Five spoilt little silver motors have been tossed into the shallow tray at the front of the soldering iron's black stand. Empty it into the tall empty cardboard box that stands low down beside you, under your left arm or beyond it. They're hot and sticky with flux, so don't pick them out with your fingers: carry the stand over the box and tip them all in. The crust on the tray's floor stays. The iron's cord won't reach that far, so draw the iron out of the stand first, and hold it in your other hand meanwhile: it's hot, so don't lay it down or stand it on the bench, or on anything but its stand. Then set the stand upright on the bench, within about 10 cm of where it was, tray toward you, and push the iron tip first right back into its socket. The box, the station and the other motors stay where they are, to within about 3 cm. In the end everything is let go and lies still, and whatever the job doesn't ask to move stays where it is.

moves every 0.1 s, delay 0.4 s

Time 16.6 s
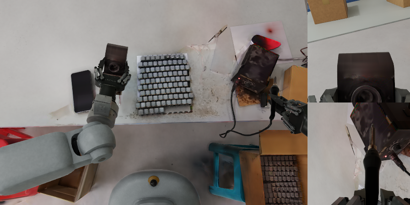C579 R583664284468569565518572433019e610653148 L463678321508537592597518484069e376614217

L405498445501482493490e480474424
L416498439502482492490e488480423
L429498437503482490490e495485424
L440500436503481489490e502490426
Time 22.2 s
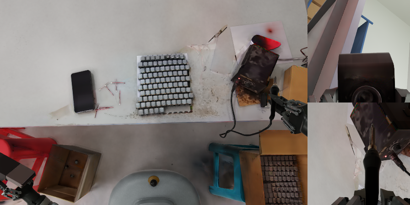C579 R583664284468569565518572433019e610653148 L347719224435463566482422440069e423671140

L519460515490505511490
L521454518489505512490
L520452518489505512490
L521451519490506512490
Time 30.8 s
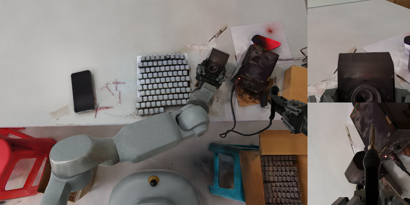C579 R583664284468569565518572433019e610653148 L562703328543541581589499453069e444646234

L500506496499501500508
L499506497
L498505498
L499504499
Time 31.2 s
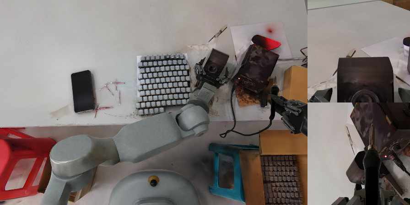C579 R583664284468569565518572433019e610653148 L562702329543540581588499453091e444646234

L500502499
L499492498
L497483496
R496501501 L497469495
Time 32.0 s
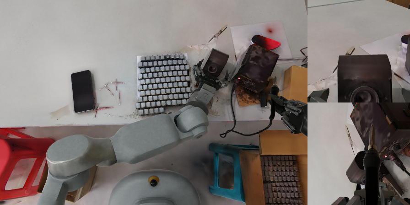C579 R583664284469569565518572433019e610653149 L561701326543541580588500452095e441645234

R468508510499500504490e491511514 L469477503499509502500
R468509510499500504490 L473483500498511501500
R467508511499500504490 L469488501497510502500
R468508511499500503490 L469487503498510502500
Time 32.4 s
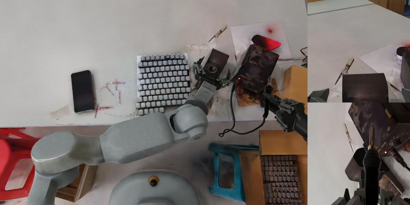C579 R578666286468570564517571432019e609654150 L557690324546543578586500449095e433641236

R468508511499500503490 L470487503498510502500
R467508510499500504490 L468489503498509503500
R468508510499500504490 L469489502498510503505
R468509511499500504490 L469489502498510503505e472468500
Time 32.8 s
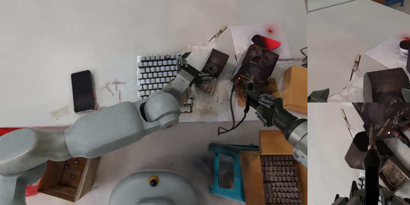C579 R566670290465569563513570430019e606658156 L544685323555548568578500437095e415633237

R469508511499500504490 L472491504498508503500e478470500
R472507509499500503490 L478492503499506502500
R480505507499500502490 L485495503499504501500
R483504506499499502490 L489497503499503501500
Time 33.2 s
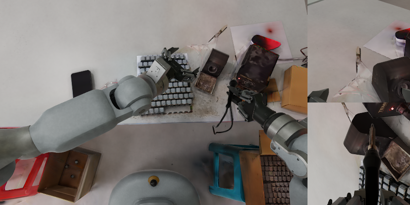C579 R554674293463569562509569428019e602662161 L531682322563553557568499426098e402624236

R486503505 L492497503
R487503504500500502490 L492497504500501501500e497487502
R489503504 L494498503e498486503
R491503504 L496496503501501501500
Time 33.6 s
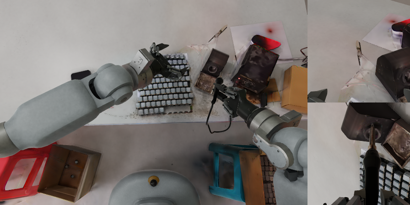C579 R544677296460569561507568427019e598665166 L524680321566555550561499421100e396616236

R492501503499500501490 L495498502
R494500502 L497498502
R497499502 L495497502500502500500
R498500501 L494497502
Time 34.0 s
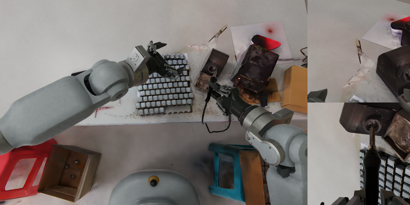C579 R540678298459568560506568427019e596666168 L521679322567556549560499420100e394612236

R498499500 L491497506500501501500
R498499500 L496498503e499491502
R498499500 L498497503e500492502
R498499500 L499498502
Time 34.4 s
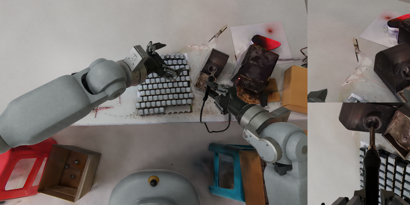C579 R539678298459569560505567426019e595667169 L520679321568557547558499418100e394611236

L500498502
L500498502
L500498502
L500498502
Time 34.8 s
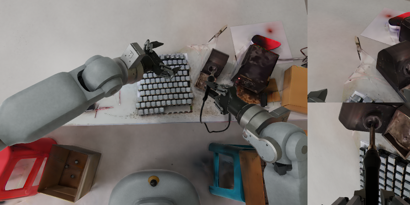C579 R539678298459569560505567426019e595667169 L518679321568558546557499418100e393609236

hold
hold
hold
hold
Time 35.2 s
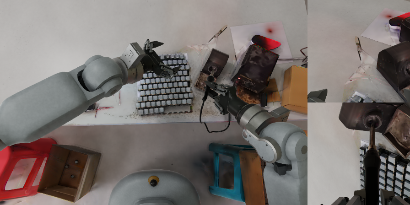C579 R538678298458569560505567426019e595667169 L518679322568558546557499418100e393608236

R502504504
R504508508500499500490
R507514513
R510518517500499500490
R511520518
R510520517
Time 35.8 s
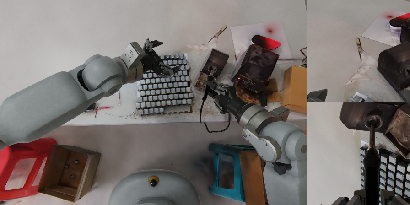C579 R539679299458568560505568427019e595667170 L518678322568557546557499418100e393608236

R507512511
R506510509
R506510511
R507511511
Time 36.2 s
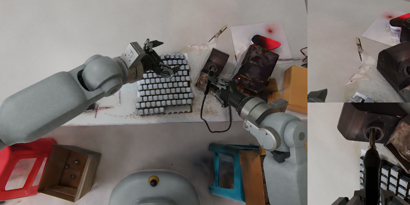C579 R541685306457568559507568427019e595667173 L518678322568557546557499418100e393608236

R505507507
R504506506
R503506506
R504506506
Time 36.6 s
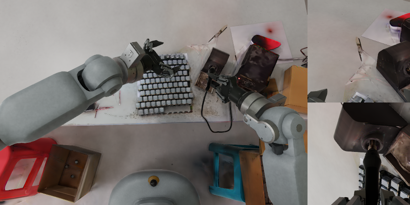C579 R543689310457568559506568427019e594667175 L518678322568557546557499418100e393608236

R504505506
R504505506
R504505506
R503504504
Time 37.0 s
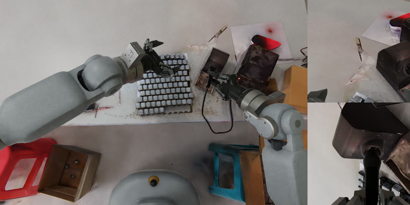C579 R544692312457568559506568427019e594667177 L518678322568557546557499418100e393608236

R502503502
R502503500
R502503500
R502503500
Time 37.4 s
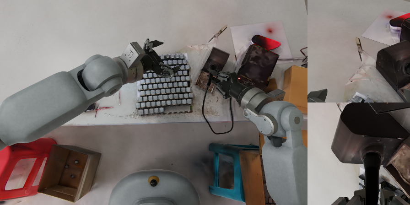C579 R545693314457568559506568427019e594667178 L518678322568557546557499418100e393608236

R502502500
R501502500
R501502500
R501502499
R501502499499500500526
R501502500499500500526
R501501500500500500522
R499497500501500501507
R499498500
hold
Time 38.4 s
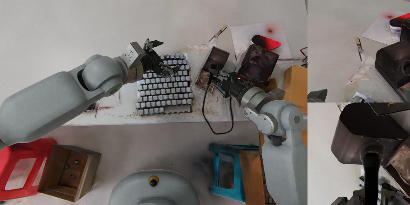C579 R546694314457568559506567426029e594667178 L518678322568557546557499418100e393608236

hold
R503494495500500500506
R506490490500500500506
R512479484500500500511
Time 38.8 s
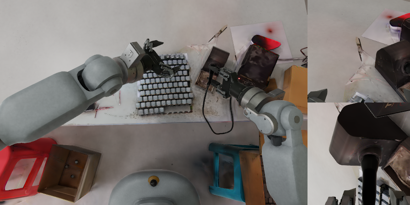C579 R546694315457568559506568427043e594667178 L518678322568557546557499418100e393608236

R515470479500500500509
R516462479501500499510
R515459479501500499506
R509474488
R504490497
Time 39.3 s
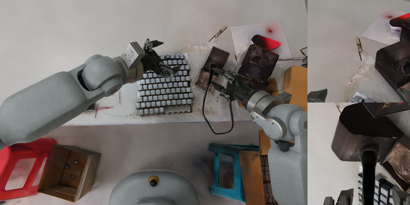C579 R549688310456568559506567426052e596666175 L518678322568557546557499418100e393608236

hold
hold
hold
hold
